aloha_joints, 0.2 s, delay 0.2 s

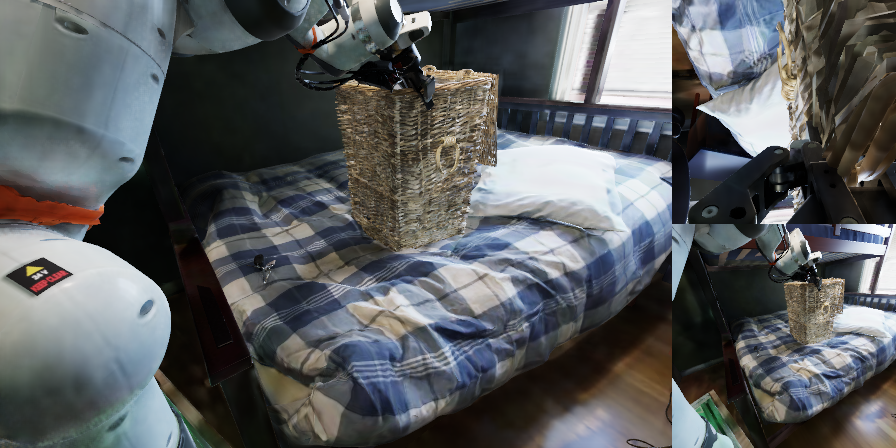R joints 13 37 -4 -69 -22 137 49, 860 108 434, 56 -19 -81, 42 90 8, 22. Camera 19 -300 573, 65 60 -46, 63 -77 -10
[0.229, 0.650, -0.066, -1.198, -0.385, 2.384, 0.847, 0.25]

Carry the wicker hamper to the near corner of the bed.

[0.212, 0.648, -0.056, -1.205, -0.381, 2.409, 0.841, 0.00]
